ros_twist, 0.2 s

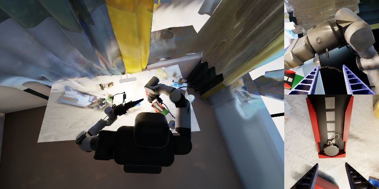R 363 -99 80, -27 -23 -94, -65 76 0, 53. L 326 14 270, 49 -86 12, -18 4 98, 50. Camera 42 21 1297, 30 0 -95, 3 -100 1

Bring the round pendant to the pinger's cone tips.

right_twist: {linear: {x: -0.033, y: -0.025, z: -0.100}, angular: {x: 0.00, y: 0.00, z: 0.00}}
right_gripper: {position: 0.052}
left_twist: {linear: {x: 0.000, y: 0.000, z: 0.000}, angular: {x: 0.00, y: 0.00, z: 0.00}}
left_gripper: {position: 0.051}
